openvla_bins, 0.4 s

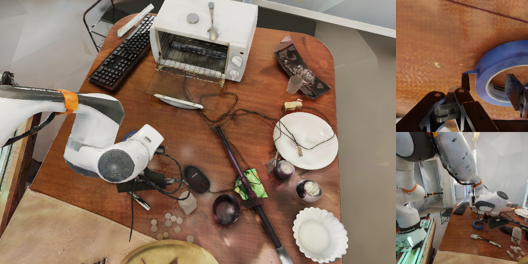R -171 57 856, 0 -3 100, -100 6 0, 43. Camera 836, 0 -45 -89

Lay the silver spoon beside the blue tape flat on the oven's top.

116 153 98 113 111 76 152
